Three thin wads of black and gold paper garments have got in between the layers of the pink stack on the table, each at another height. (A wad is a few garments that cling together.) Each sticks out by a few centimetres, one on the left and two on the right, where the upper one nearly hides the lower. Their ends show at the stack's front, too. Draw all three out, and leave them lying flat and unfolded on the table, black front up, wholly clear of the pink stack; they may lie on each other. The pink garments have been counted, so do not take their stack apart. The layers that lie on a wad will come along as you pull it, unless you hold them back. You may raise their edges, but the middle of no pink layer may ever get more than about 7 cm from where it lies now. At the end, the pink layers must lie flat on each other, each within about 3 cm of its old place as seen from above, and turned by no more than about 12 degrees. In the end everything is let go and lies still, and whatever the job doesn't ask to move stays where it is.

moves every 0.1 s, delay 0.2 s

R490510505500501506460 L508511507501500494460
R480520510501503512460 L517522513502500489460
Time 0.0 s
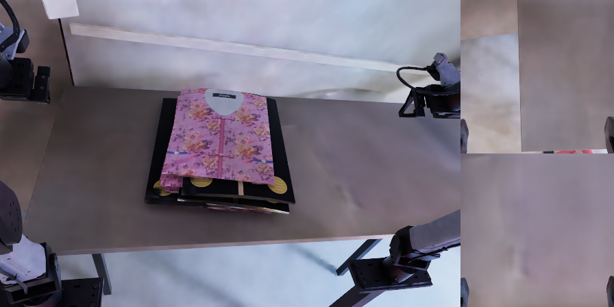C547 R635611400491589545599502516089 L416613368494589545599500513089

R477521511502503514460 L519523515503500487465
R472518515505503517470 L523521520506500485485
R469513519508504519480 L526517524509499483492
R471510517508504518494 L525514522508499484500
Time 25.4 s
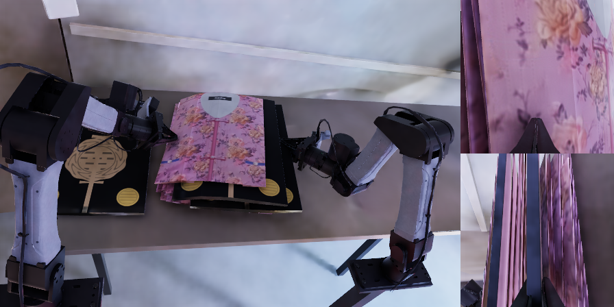C547 R568671424424516562518598498007 L488670411579550536555417495000

R514503503 L493524492492498505500
R511503503 L493523492492498505500
R508503503 L494521491492498504500
R507503503 L495519491493499504500
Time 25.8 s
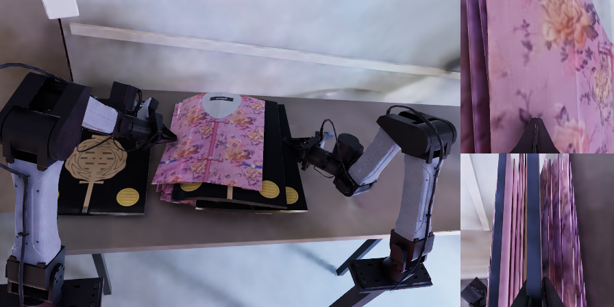C547 R571671424423515562517598498007 L487671411578551537556417496000

R507503503 L495518491493499504500
R507503503 L496518491493499503500
R506503503 L496518491493499503500
R505503502 L496517491493499503500
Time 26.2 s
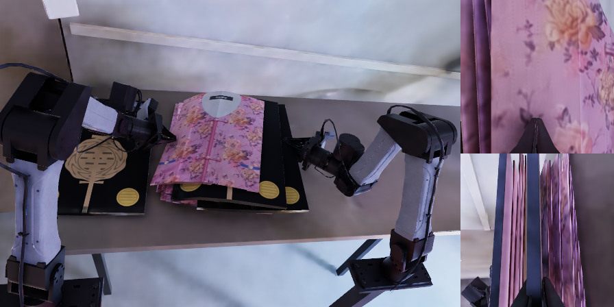C547 R572671424422515561517599498007 L487671411577552537557418496000

R504503502 L496517491493499503500
R503503502 L497517491493499503500
R502503502 L497517491493500503500
R502503502 L497516491493500503500
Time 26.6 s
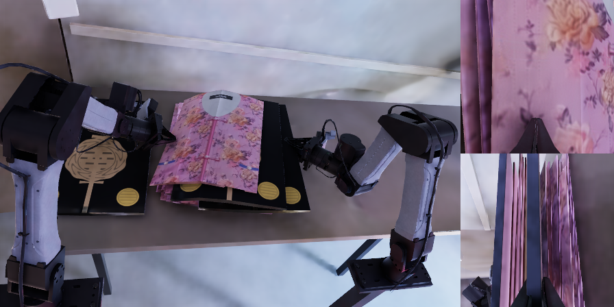C547 R572671424422515561517599498007 L487672411577552537557418496000

R502503502 L497516491493500502500
R502503502 L497516491493499502500
R502503502 L497516491493499502500
R502503502 L497516491493500502500
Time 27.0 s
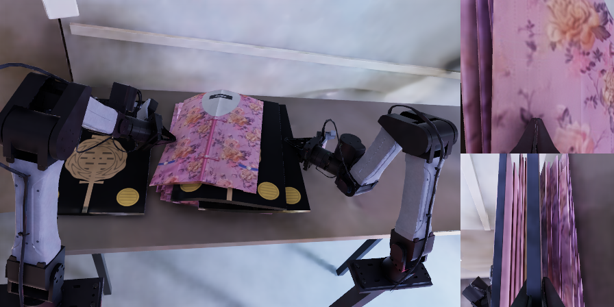C547 R572671424422515561517598498007 L487672411577552537557418496000

R502502502 L497516491493500502500
R502502502 L497516491493499502500
R502501502 L497515491493499502500
R502501502 L497515491493500502500
R502501502 L497515491493500502500
R502501502 L497515491493500502500
R501500502 L497515491493500502500
R501500502 L497515491493500502500
R501500502 L497515491493500502500
R501500502 L497515491493500502500
R516500503 L497515491493500502500
R531500505499501499493 L497515491493500502500
R534500504499501498493 L497515491493500502500
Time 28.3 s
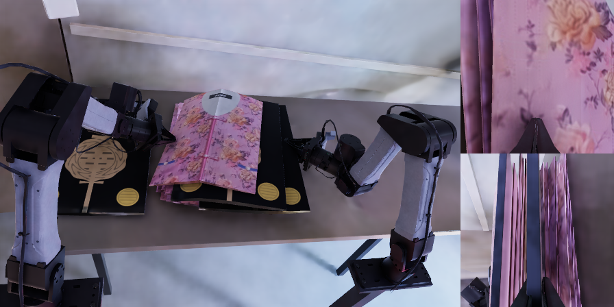C547 R573672425423515562518598498007 L487672411577552537557418496000

R532499498499497498493 L497515491493500502500
R525497492500492498493 L498515491493500502500
R517495489500489498493 L498514491493500502500
R517495488500487498493 L498513491493500502500
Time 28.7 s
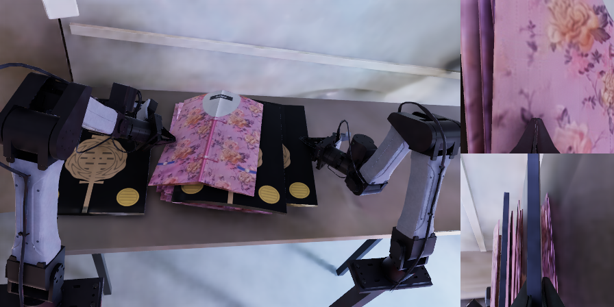C547 R590673431432517571520598495007 L487672411577552537557418496000

R516495486499485498493 L498512492494500502500
R511495485499484498493 L498512492494500502500
R513496485499484498493 L498512492494500502500
R512496486500483498493 L498512492494500502500
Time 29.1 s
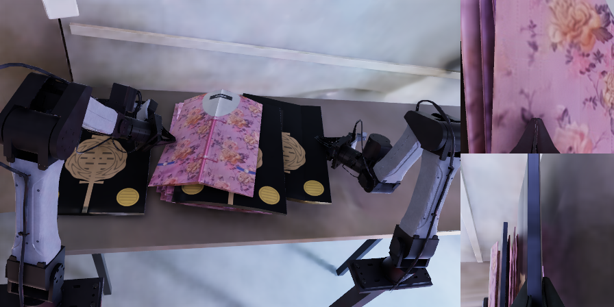C547 R604674433435520574523597493007 L487672411577552537557418497000

R509496487500483499493 L498512492494500502500
R512497488500483499493 L498512492494500502500
R513497488500483499493 L498512492494500502500
R512497488500483499493 L498512492494500502500
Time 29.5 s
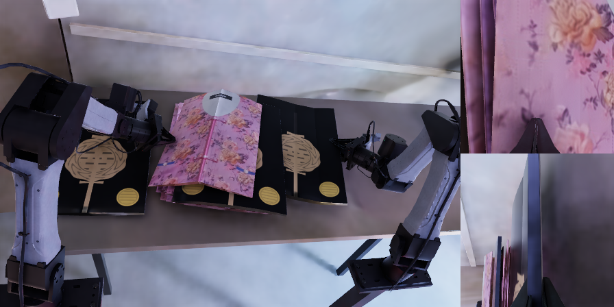C547 R615675434436523573527596493007 L487672411577552537557418497000

R513497488500483500493 L498512492494500502500
R513497488500483500493 L498512492494500502500
R509496488500483501493 L498512492494500502500
R506497487499483502493 L498512492494500502500
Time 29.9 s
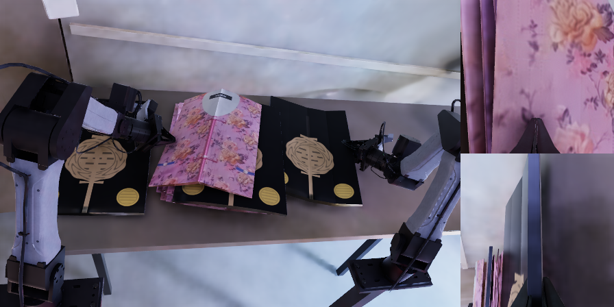C547 R630677437438527573533594493007 L487672411577552537557418497000

R500498486498483504493 L498512492494500502500
R497500486497484506493 L498512492494500502500
R492500485497485507493 L498512492494500502500
R489501485496485508493 L498512492494500502500
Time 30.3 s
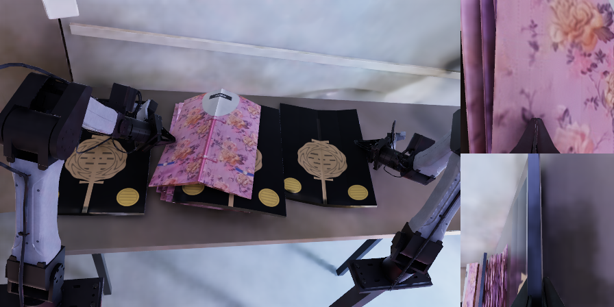C547 R639676438438529573539592496007 L487672411577552537557418497000

R486501485496485509493 L498512492494500502500
R484500486497486510493 L498512492494500502500
R484500486496487511493 L498512492494500502500
R484499486497488511493 L498512492494500502500
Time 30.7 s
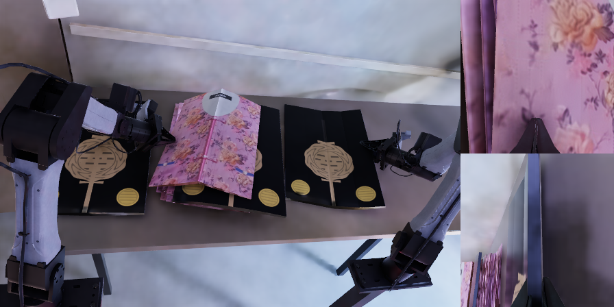C547 R643677438437531571541591496007 L487672411577552537557418497000

R485498487497488511493 L498512492494500502500
R483497487497488512493 L498512492494500502500
R481497488497488512537 L498512492494500502500
R480496488497489512537 L498512492494500502500
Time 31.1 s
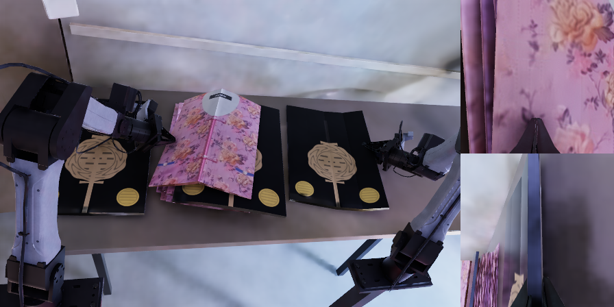C547 R646678438437532570542591496012 L487672411577552537557418497000

R479495488497489512526 L498512492494500502500
R478494489498489512500 L498512492494500502500
R477493490499488511500 L498511492494500502500
R477493490499488511500 L498512492494500502500
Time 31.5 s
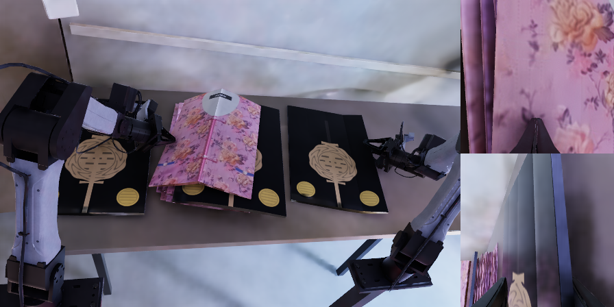C547 R646679438437533570541591494043 L487672411577552537557418497000

R477493490499488511500 L498512492494500502500
R477493489499489511500 L498512492494500502500
R479492489500490511500 L498511492494500502500
R482492491501491510500 L498511492494500502500
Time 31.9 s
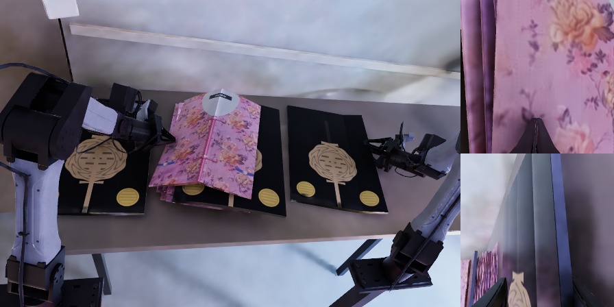C547 R646679437435533569540591494043 L487672411577552537557418497000

R484493492501492508500 L498512492494500502500
R487494494501494507500 L498511492494500502500
R490495496501495505500 L498511492494500502500
R494496497501497503500 L498512492494500502500
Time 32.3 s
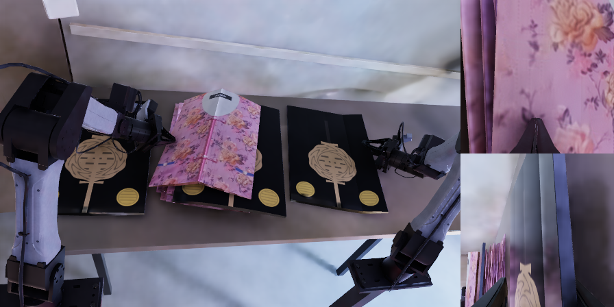C547 R643678436430529565535594496043 L487672411577552537557418497000

R498498498 L498512492494500502500
L498512492494500502500
L498511492494500502500
L498511492494500502500
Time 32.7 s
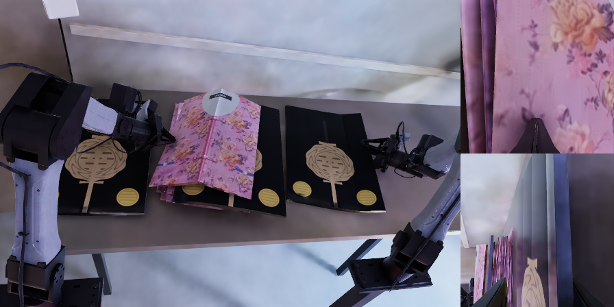C547 R641677435427526563532595498043 L487672411577552537557418497000

L498511492494500502500
R516499502501505499500 L500509494494500502500
R531498504502509498500 L502506496494500502500
R528498504502508498500 L502506496494500502500
R533490506504510497500 L504503498495500502500
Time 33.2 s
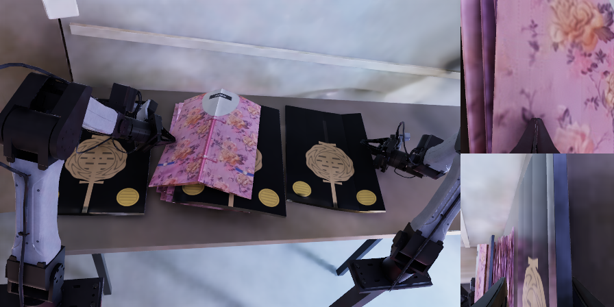C547 R644677435429526565531595496043 L487672411577553536558418498000

R532481508505510496500 L506502499495500501500
R523471508506511496500 L507499499496500501500
R514463508507510495500 L508496500497500501500
R495460506507509495500 L509493500
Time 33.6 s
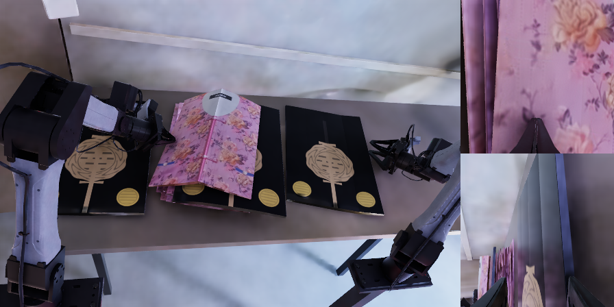C547 R650676435433525570529595494043 L487672411576554535558419500000

R481463505506507495500 L509491500
R481473505505505495500 L509491500
R477482505504504496500 L510489500
R476487504504504496500 L510487500
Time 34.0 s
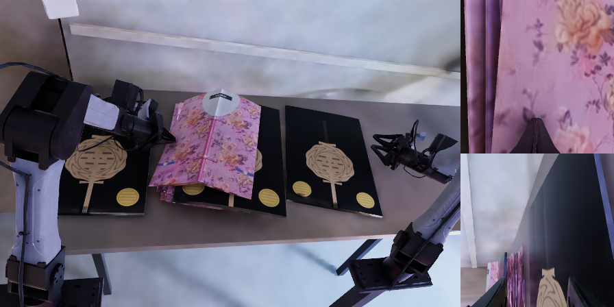C547 R643667434435524572529595495043 L487672411575556534559419502000

R469490502503504496500 L511485500
R478487505505504495500 L511485501
R480485507506504495500 L511483501
R479485507506505495500 L511481501
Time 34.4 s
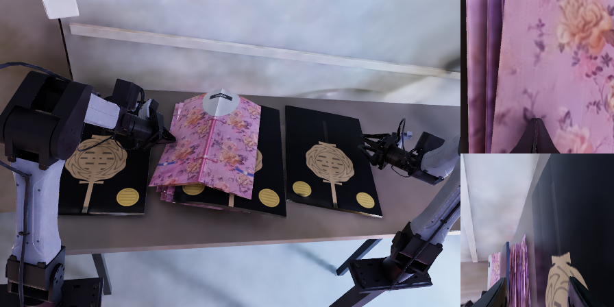C547 R632669432433526569529595492043 L487672411574557534560420504000

R470487504506504495500 L512479501
R476486505506504496500 L512479501502501498500
R479485506507505496500 L512476501503501498500
R479485508507506496500 L513474501503502498500
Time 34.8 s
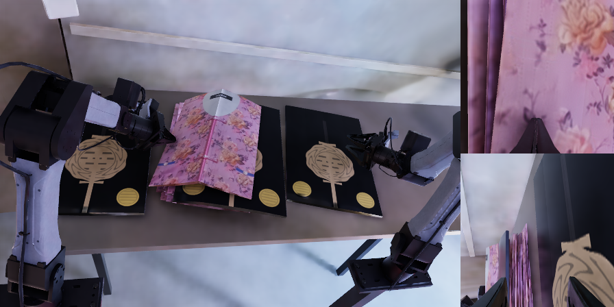C547 R620670430431527567530595492043 L487672411574558534561421505000

R471486506507505497500 L513471501503502498500
R477484507507504497500 L513471501504502497500
R479484507507505497500 L513469501504502496500
R478484508507506498500 L513467501505502496500
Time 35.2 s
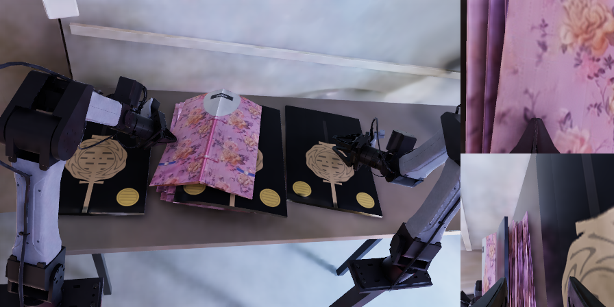C547 R608671428430529565531595491043 L488672411573560533562422507000

R470485506507506498500 L513464501505502496500
R477484506507505498500 L513464501505503496500
R479485508507506499500 L513465502505503495500
R478485509507507499500 L512465503506503495500
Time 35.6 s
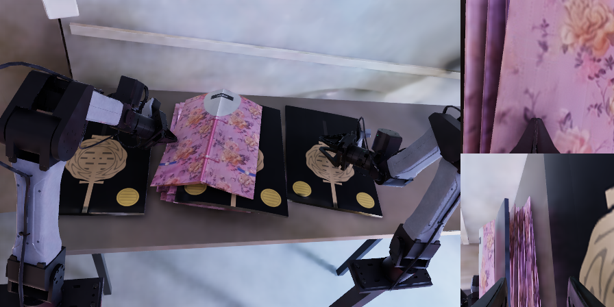C547 R597671426428530563532594492043 L488672411572561533562422508000

R472486508507506499500 L511466503507503495500
R476488507507505500500 L511466503507502495500
R484489509506506500500 L511466504507502495500
R489491511506507500500 L510468504507502495500
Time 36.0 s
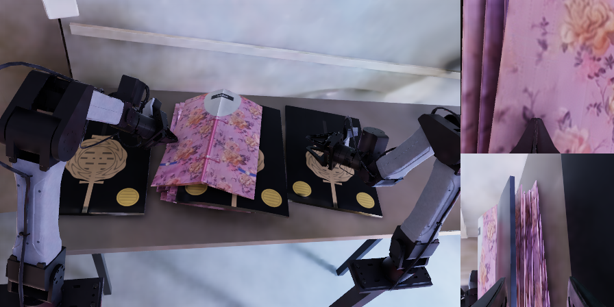C547 R587670424427530561533594493043 L489671410572561532562422508000

R489491511505507500500 L506474506506501495500
R488490510506506500500 L501483507504500497500
R491488512506506500500 L499492505503500498500
R494487514507506500500 L499498504
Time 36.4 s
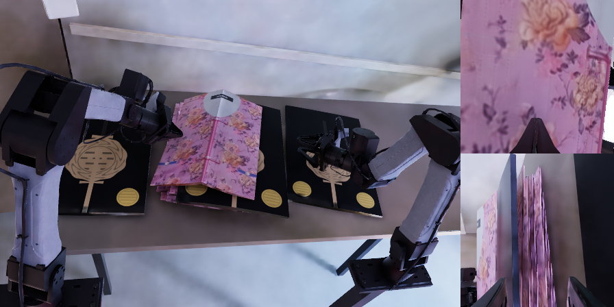C547 R581672422427531561533594492043 L492664411575557533560420503000

R496487514507506501500 L499500502
R496488514506506501500
R496488513506506501500 L499502501
R495486513507505501500 L499502500
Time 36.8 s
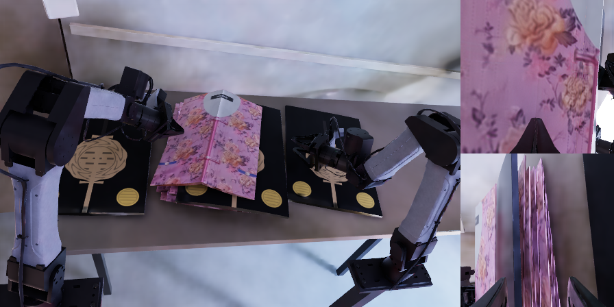C547 R578672422427531561533594492043 L492663411576556534559419502000

R498486513507505500500 L499502500
R500487513507505500500 L499503499
R502486513506505500500 L499503499
R503487512506505501500 L499503499
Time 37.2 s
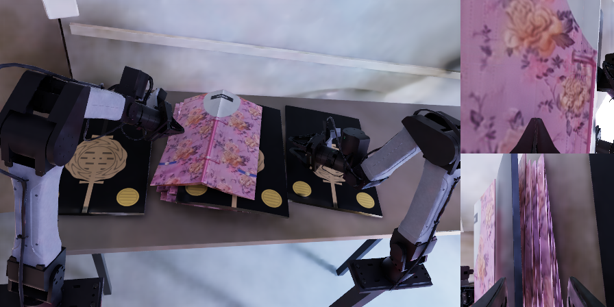C547 R576672422427531561533594492043 L492663411576556534559419501000

R503487512506505501500 L499503499
R503488512506505500500 L499503499
R502488511506504500500 L499503499
R502491508505503500500 L499503499
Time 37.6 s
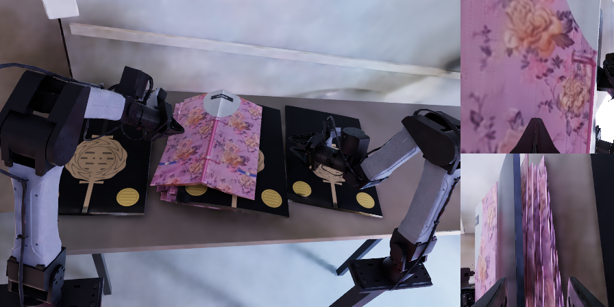C547 R577671424428530563533594493043 L492662412576556534559419501000

R501494504503502500500 L499503499
R501497501 L499502500
hold
hold
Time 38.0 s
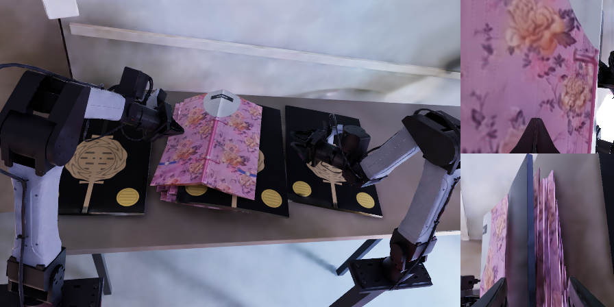C547 R577669426430527566533594495043 L492663411576556534559419502000

hold
R491500489
R483501480
R485501480
R487500483
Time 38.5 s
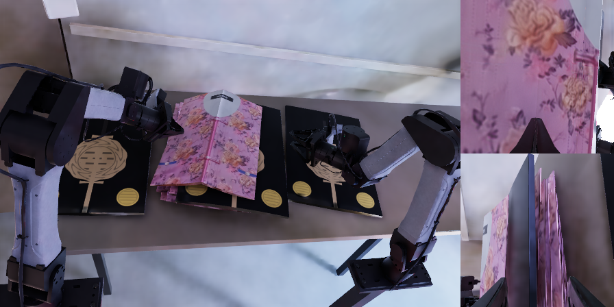C547 R574670424430528566533594496043 L492663411576556534559419501000

R490496489501502502500
R489494490501502502500
R492495491
R494497494
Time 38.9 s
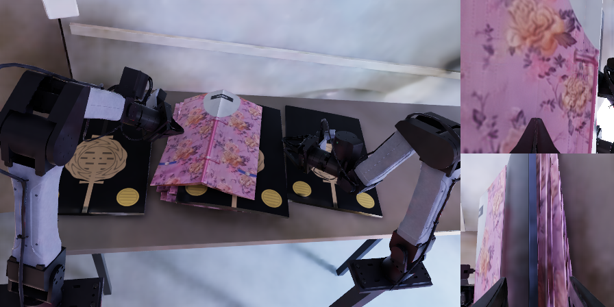C547 R569670418429528564534594497043 L492663411576556534559419501000

R496497496
R494498495
R494498495
R496498497
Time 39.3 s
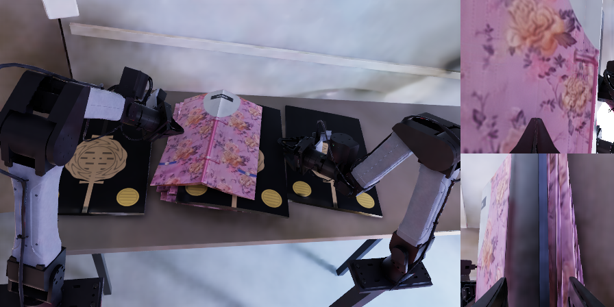C547 R566670417429528565534594497043 L492663411576556534559419501000

R496498498
R495498498
R495498499
R497498500499501501460
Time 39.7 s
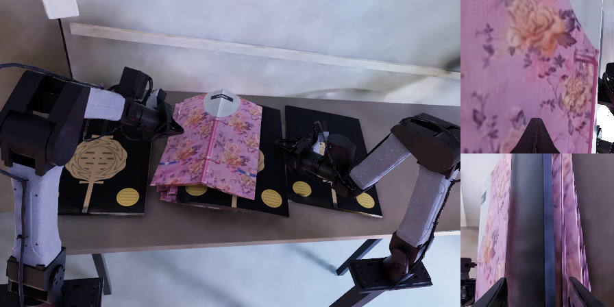C547 R564670415429528565534594497043 L492663411576556534559419501000

R500498502499502501460
R500498502499501501477
R502503500498501499483
R502503500499501499484
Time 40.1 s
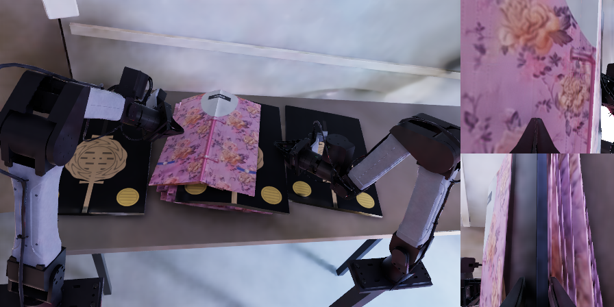C547 R562669415429526565532595497016 L492663411576556534559419501000

R502503500499501499485
R501503500499501499485
R501503500
R502503500
R502503500
R501503500
R502503500
R501503500
R501503500
R501503500
R501503500
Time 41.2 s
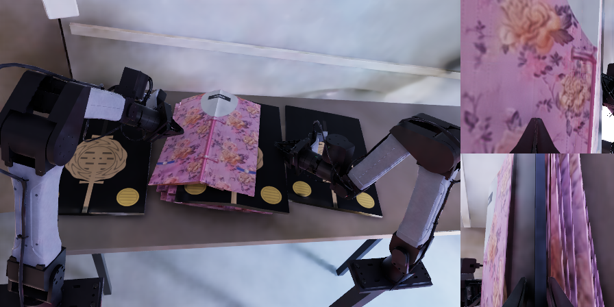C547 R562669415429526566532595497015 L492663411576556534559419502000

R501503500
R501502500
R501502500
R501502500
R501502500
R501502500
R501502500
R501502500
R501502499
R501502499
R501502500
R501502500
R501502499
hold
R501502499
hold
R497502502499499499490
R494502505499498499490
R491503508499497499490
R488503510500496500490
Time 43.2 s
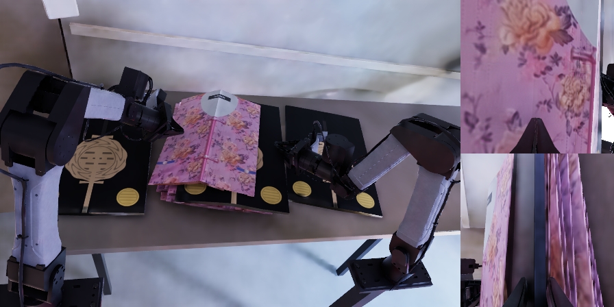C547 R562669416429527566532595497015 L492663411576556534559419502000

R487504508500495500490
R486505506500494500490
R489506503500494500490
R490506501500495499490
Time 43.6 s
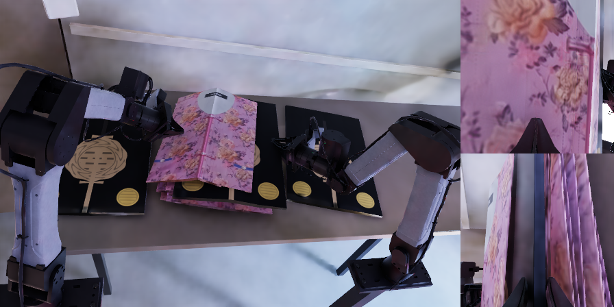C547 R559668419429526565532595497015 L492663411576556534559419502000

R491506500500495499490
R492506500500495499518
R493506500500495499518
R493506499500495500515
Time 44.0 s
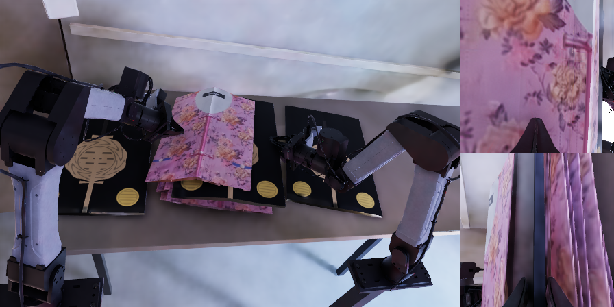C547 R559669420428527564532595497016 L492663411576556534559419502000

R492494500503495503500
R491489501504495504500
R491489501504495504500
R495489501504496504500
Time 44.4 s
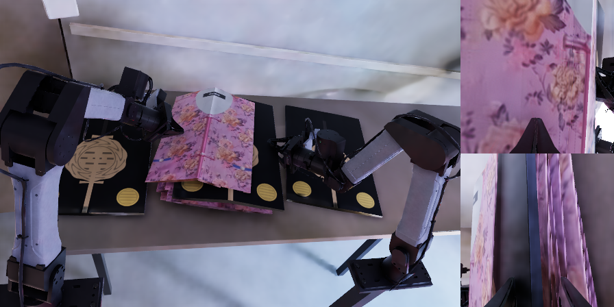C547 R559673419429532563536593493031 L492663411576556534559419502000

R499490500504497503500
R503490500504497503500
R503491500504498503500
R501491499503498503500
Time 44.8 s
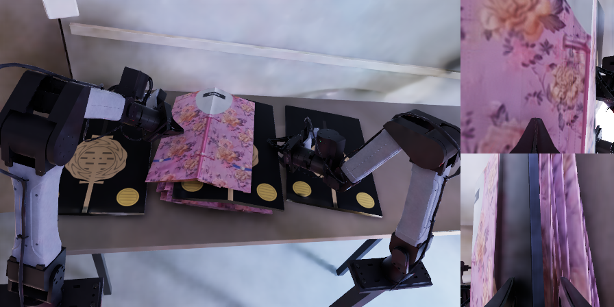C547 R559672419428531562535593495031 L492663411576556534559419502000

R499492497503498502500
R498493496503498502500
R499493497503499502500
R499493497502499502500
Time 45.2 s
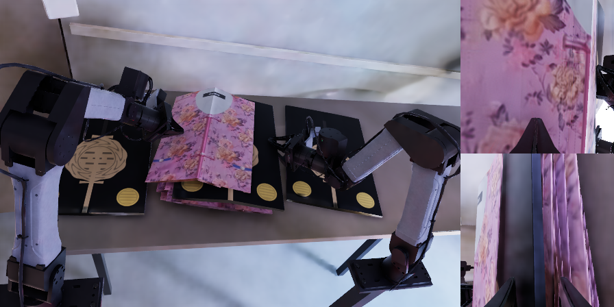C547 R560672420427530562535594496031 L492663411576556534559419502000

R499494498
R499494499
R499494499
R500495500
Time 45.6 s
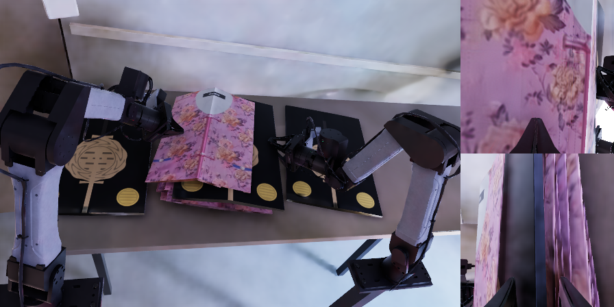C547 R560671420427529562534594497031 L492663411576556534559419502000

R500496500
R500496501
R500496500
R500496500
R500497500
R500498501
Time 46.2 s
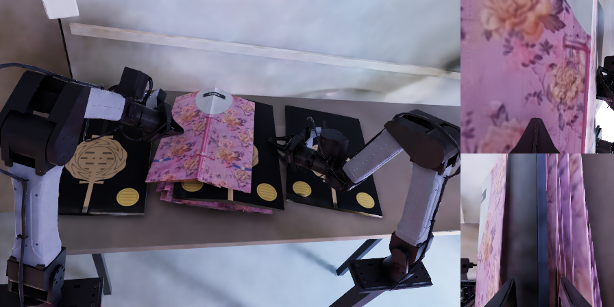C547 R560671419426528562534594497031 L492663411576556534559419502000

hold
hold
hold
R500500500500500500468
R500500500500500500468
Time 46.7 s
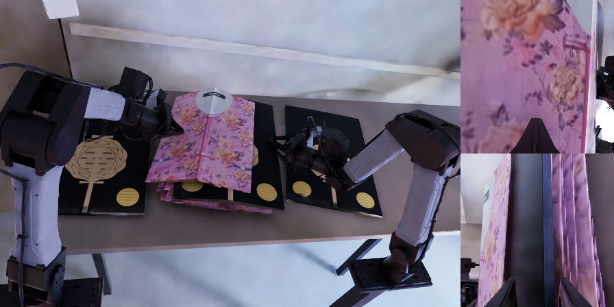C547 R560670419426528562533594498023 L492663411576556534559419502000

R500500500500500500484
R501509499498500498488
R501509499498500498489
R501509499498500498489
